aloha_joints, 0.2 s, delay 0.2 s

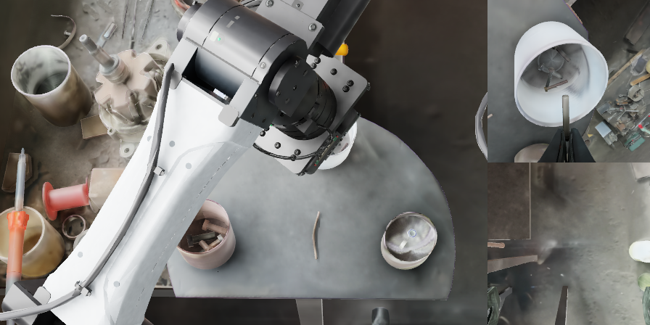R joints -13 77 97 -83 -6 -10, 277 -276 306, 47 0 -89, -2 -100 -1, 98. L joints -36 110 133 -93 5 -85, 310 -15 291, 21 -27 -94, 71 -62 34, 5. Camera 3 -8 905, 41 12 -91, 3 -99 -11
[-0.628, 1.923, 2.313, -1.621, 0.093, -1.487, 0.05, -0.224, 1.350, 1.700, -1.451, -0.108, -0.181, 1.00]

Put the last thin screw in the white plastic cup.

[-0.589, 1.969, 2.304, -1.608, 0.149, -1.518, 0.01, -0.224, 1.350, 1.700, -1.451, -0.108, -0.181, 1.00]
